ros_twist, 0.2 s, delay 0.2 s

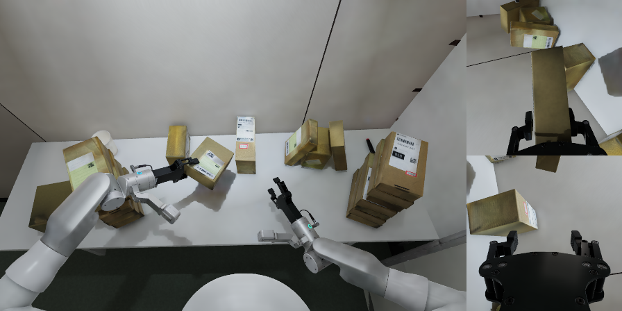R 462 -99 192, 88 48 -2, 12 -19 97, 65. L 490 171 288, 51 -73 -45, -23 39 -89, 45. Camera 105 -3 1030, 50 5 -87, 2 -100 -4

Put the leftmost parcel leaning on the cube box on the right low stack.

right_twist: {linear: {x: 0.042, y: -0.110, z: 0.018}, angular: {x: -0.71, y: -0.17, z: -0.07}}
right_gripper: {position: 0.064}
left_twist: {linear: {x: -0.025, y: 0.109, z: 0.043}, angular: {x: -0.07, y: -0.05, z: 0.26}}
left_gripper: {position: 0.000}
